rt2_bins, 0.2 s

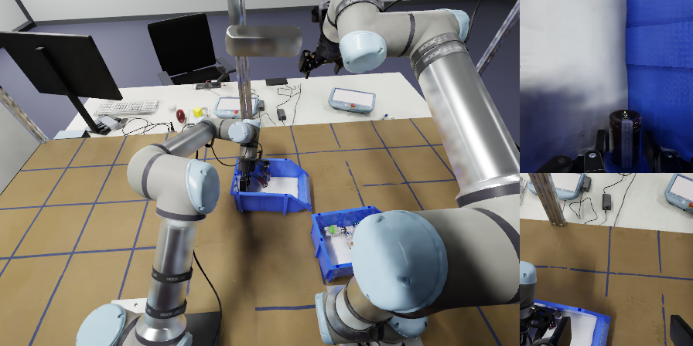R 579 -243 547, 50 0 -87, 9 -99 5, 88. L 490 31 59, -64 16 -75, -75 12 65, 36. Camera -125 -33 915, 66 -1 -75, -5 -100 -3

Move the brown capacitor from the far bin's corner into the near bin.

0 128 128 128 128 128 128 0 127 128 127 128 128 128 149
